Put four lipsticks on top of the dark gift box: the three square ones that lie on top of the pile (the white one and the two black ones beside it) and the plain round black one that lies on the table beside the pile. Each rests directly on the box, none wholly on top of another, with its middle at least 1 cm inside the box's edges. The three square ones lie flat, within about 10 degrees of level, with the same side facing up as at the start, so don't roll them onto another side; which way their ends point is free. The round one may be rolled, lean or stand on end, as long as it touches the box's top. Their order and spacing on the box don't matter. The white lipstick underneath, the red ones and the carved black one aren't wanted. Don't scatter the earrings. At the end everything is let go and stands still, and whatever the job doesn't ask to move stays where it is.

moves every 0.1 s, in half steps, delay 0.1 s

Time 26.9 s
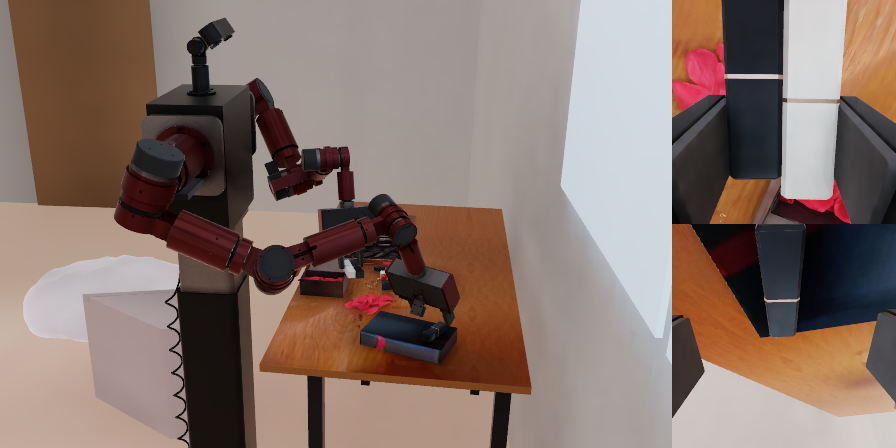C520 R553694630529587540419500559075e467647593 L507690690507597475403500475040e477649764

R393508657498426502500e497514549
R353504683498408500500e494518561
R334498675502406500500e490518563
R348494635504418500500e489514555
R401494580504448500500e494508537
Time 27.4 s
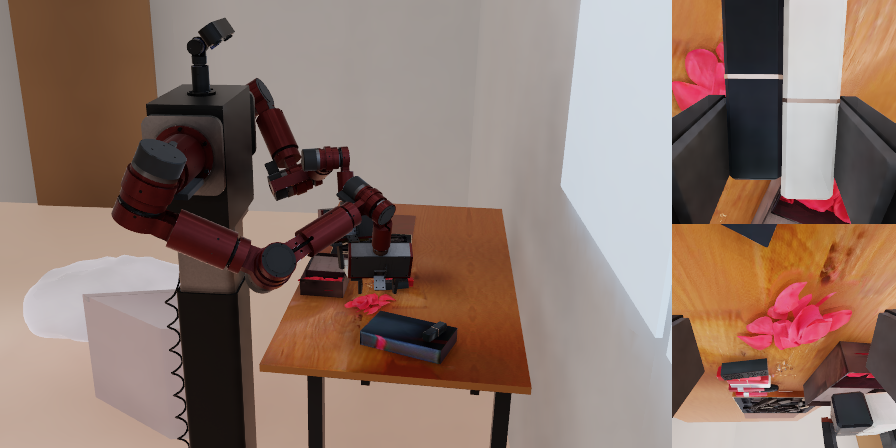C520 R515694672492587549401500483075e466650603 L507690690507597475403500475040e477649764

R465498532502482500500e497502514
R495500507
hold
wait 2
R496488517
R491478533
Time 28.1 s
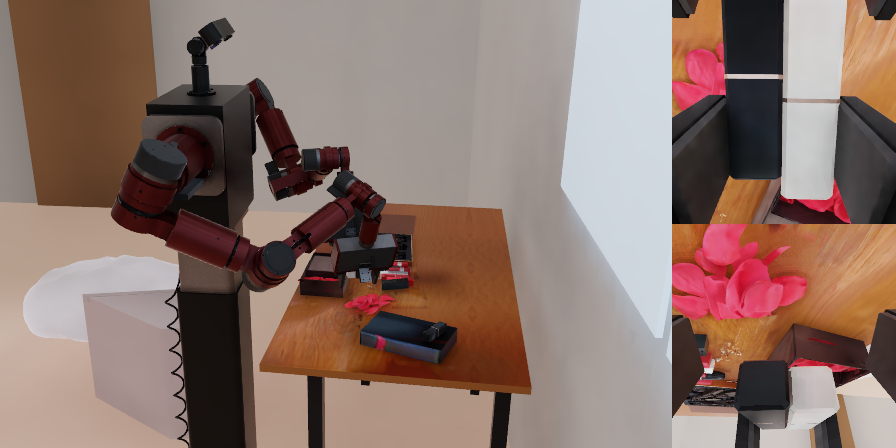C520 R510693678488586549403500475075e466651608 L507690690507597475403500475040e477649764

R491478533
R493480527
R495490515
R498498504e497502510
hold
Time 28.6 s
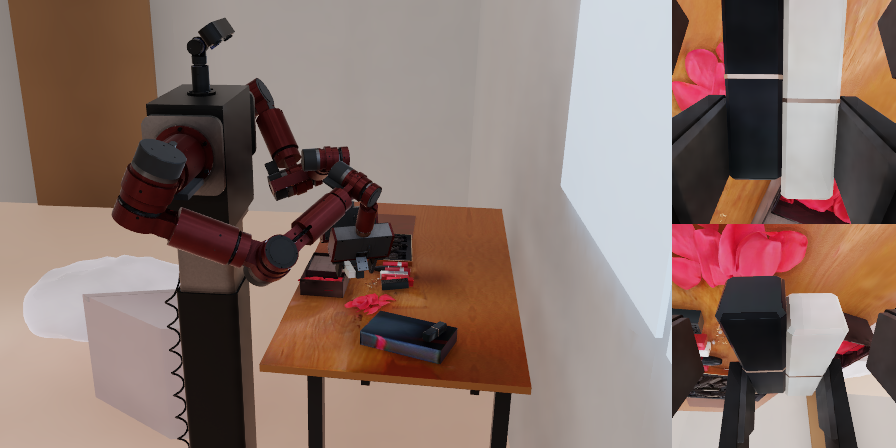C520 R509689683488587548403500475075e466649611 L507690690507597475403500475040e477649764

R498500504
hold
hold
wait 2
R500500500500500500460
R500500500500500500460
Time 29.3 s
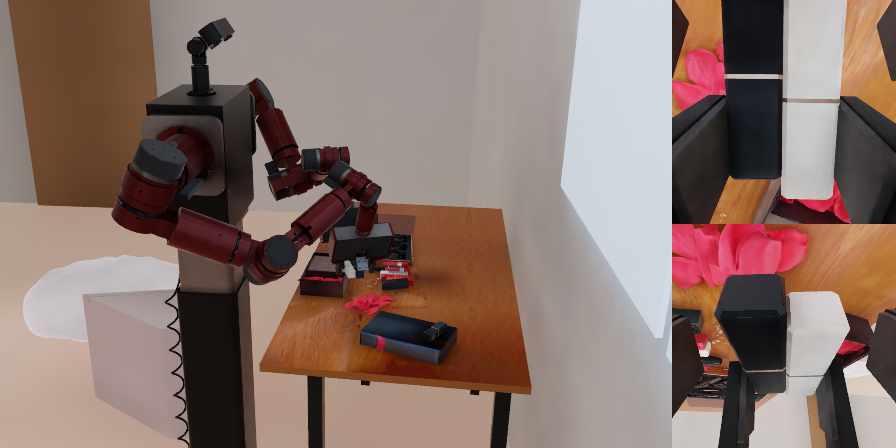C520 R509689683488587549403500475058e466650612 L507690690507597475403500475040e477649764

R500500500500500500472
R500500500500500500490
R500500500500500500491
R500500500500500500492
R500500500500500500492
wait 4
L500500500500500500514
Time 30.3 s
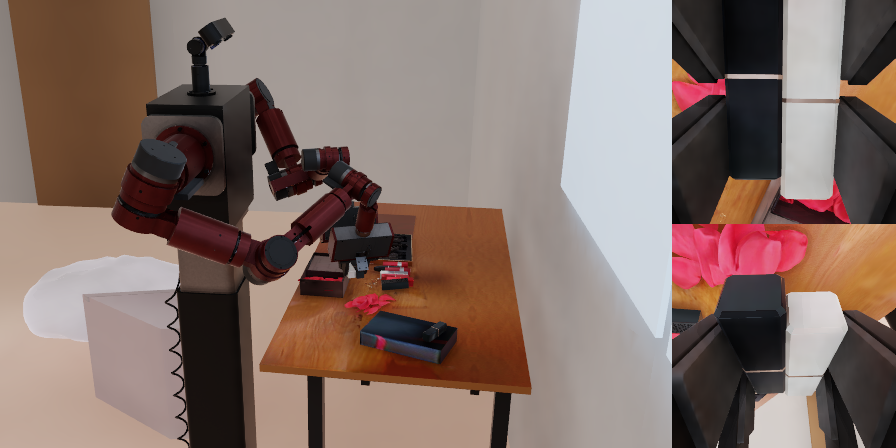C520 R509689683488587549403500475040e466650612 L507690690507597475403500475039e477649764

L500500500500500500514
hold
hold
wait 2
L499492508
L496482518
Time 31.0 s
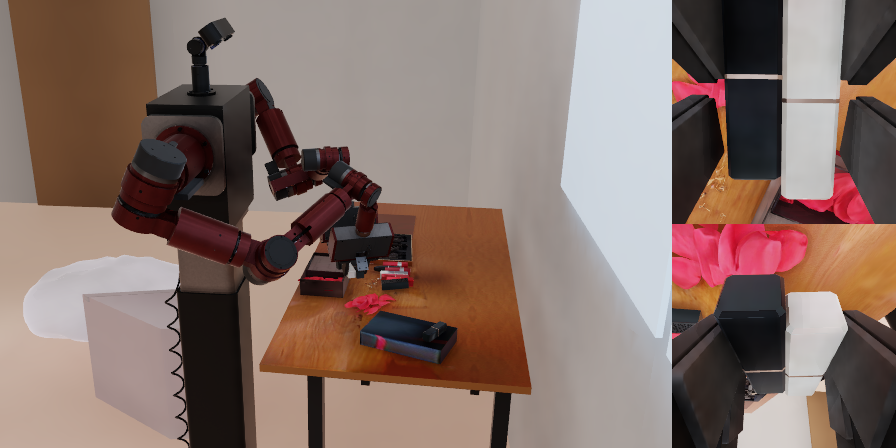C520 R509689683488587549403500475040e466650612 L507689691507597475403500475053e477649764

L495470527
L493462531
L498476516
L500494502
hold
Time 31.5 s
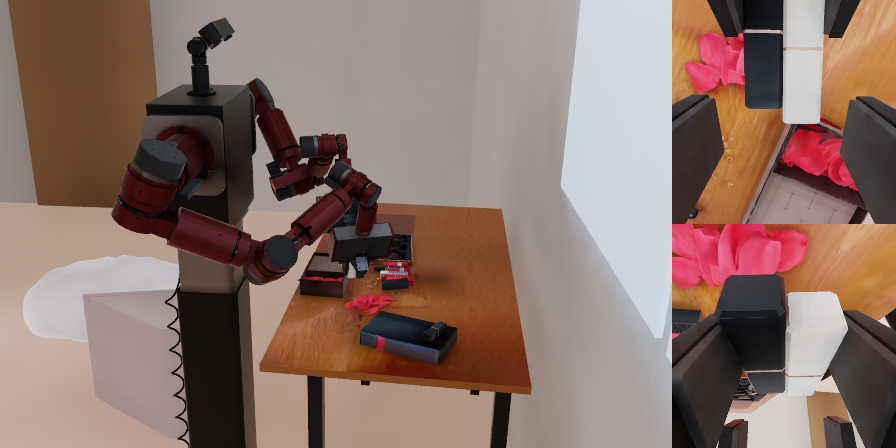C520 R509689683488587549403500475040e466650611 L506683696507597475403500475053e478649766

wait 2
R507504491500506500490e497504494
R527514467498526502490e490520479
R548528431498550502490e476538458
R559538400500564502490e462552441
R560542376500574502490e453554434
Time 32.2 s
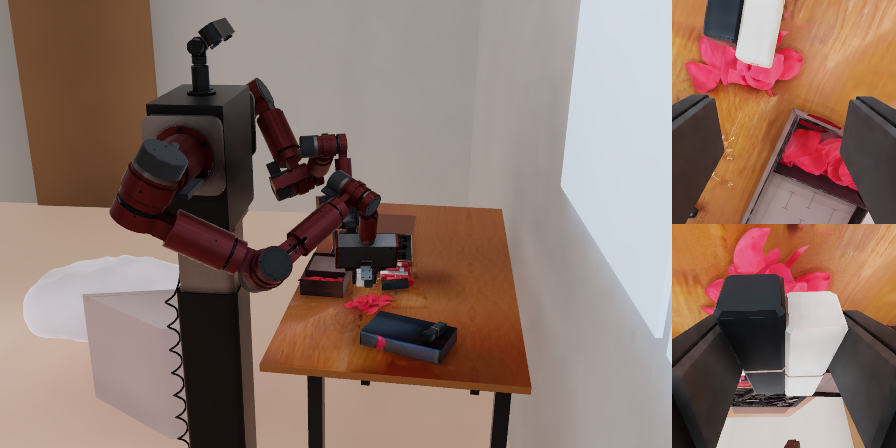C520 R519694670504587550400499509040e461656604 L506683696507597475403500475053e478649766

R555540362500576500490e447550433
R543534363500568500490e446542439
R527524383500554500490e455530452
R513514426500532498490e471518471
R503506472500512500490e487508489
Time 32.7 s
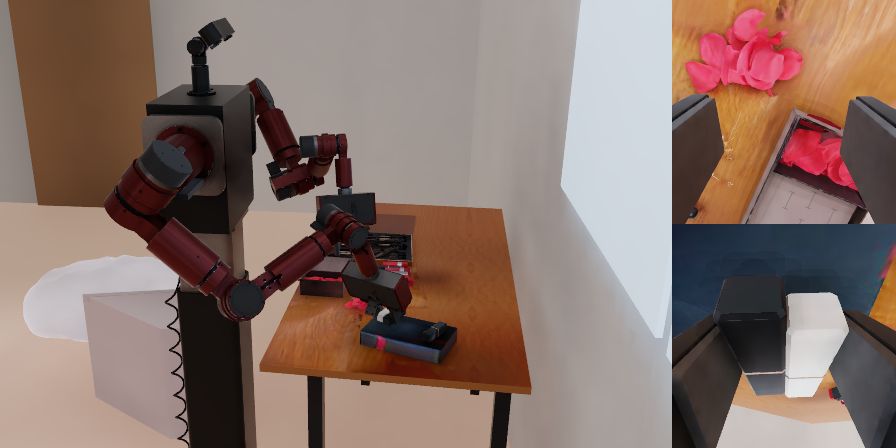C520 R529701639531586540421500561040e450666591 L506683696507597475403500475053e478650766

R499502494
hold
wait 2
L507504505500494502500e498504504
L520514520500478504500e497512508
L534528541501460506500e496520517
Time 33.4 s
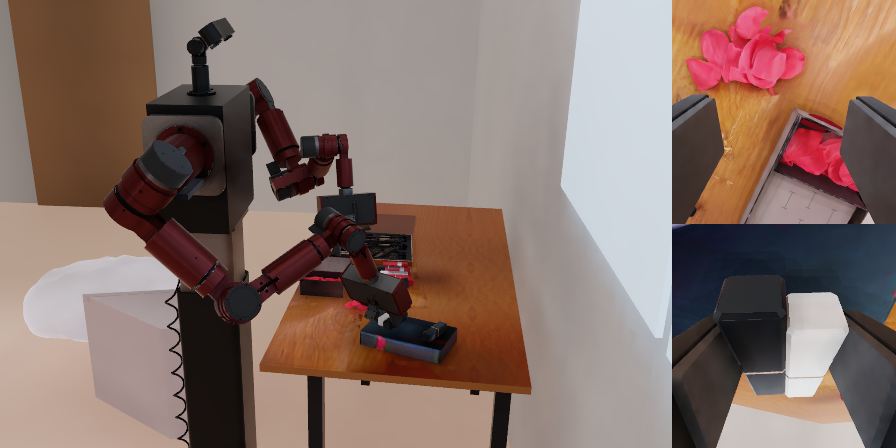C520 R529701638531587540421500562040e449667590 L508684698507597476405499467053e477651767

L544540560503446510500e492526523
L552550577505434512500e490528525
L551556591507426511500e489532527
L546560602509424511500e485532530
L538560605509426511500e485532530
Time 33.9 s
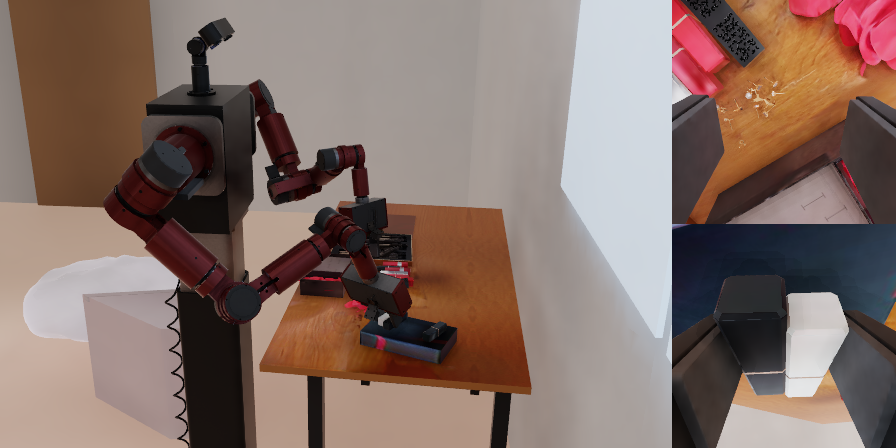C520 R529701638531587540421500562040e449667590 L521697720510599487446495416053e475658774

L528556602509430509500e485528528
L519548591509442505500e484524526
L511536571508456503500e488518519
L504522542506474503500e493510511
L501508514502492502500e498502504
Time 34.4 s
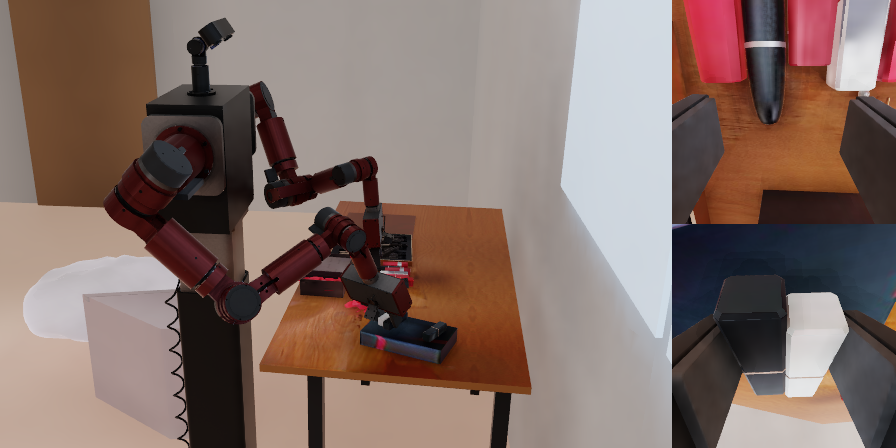C520 R529701638531587540421500562040e449667590 L526708741509600499492500400053e472664779

hold
hold
hold
hold
L500502500500500500477
L500502500500500500477
